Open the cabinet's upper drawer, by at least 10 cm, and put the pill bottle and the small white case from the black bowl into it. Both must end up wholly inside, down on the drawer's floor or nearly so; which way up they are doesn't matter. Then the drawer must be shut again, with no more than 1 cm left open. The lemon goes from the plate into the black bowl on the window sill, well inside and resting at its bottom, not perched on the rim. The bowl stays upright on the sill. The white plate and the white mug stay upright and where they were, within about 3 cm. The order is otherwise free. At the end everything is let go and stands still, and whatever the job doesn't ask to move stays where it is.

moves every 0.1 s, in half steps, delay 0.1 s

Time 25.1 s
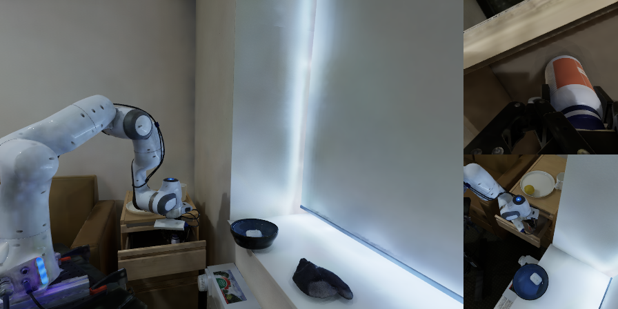C508 R436660562502599516401499515049e406508489

R507506507502502498529
R503506505502502500522
R502506500500502500513
hold
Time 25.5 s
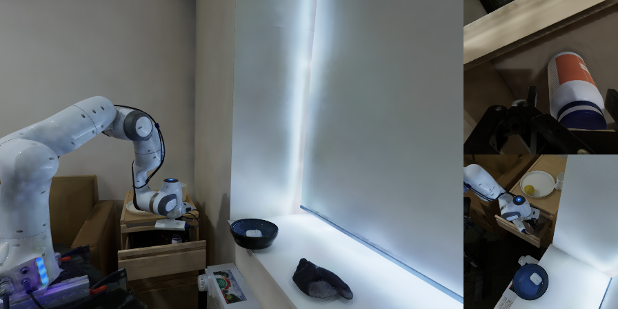C508 R437660563503598517401500515076e406509489

hold
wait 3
R498452500
R498404500
R498360498
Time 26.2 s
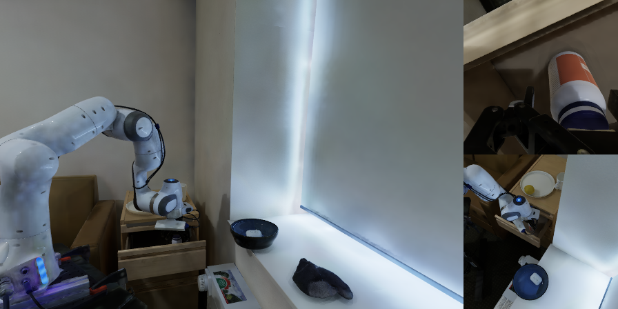C508 R437660564503598518401500516079e406508489

R492330487
R484364473495498503500
R486364456493498505500
R494366443493500507500
